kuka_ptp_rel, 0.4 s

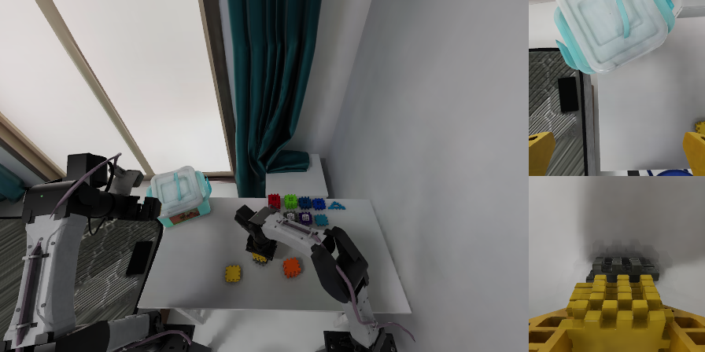R joints 49 121 93 -60 0 69, 268 1 48, 2 3 -100, -33 -94 -3, 44. L joints 12 76 98 -84 6 12, 274 352 320, 49 0 -87, -2 -100 -2, 94. Camera -56 -26 840, 67 3 -75, 4 -100 -1

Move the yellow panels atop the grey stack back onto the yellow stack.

R: PTP_REL {A1 4.52, A2 2.67, A3 9.30, A4 -7.42, A5 -0.30, A6 -2.58}
R: GRIP(40.1)
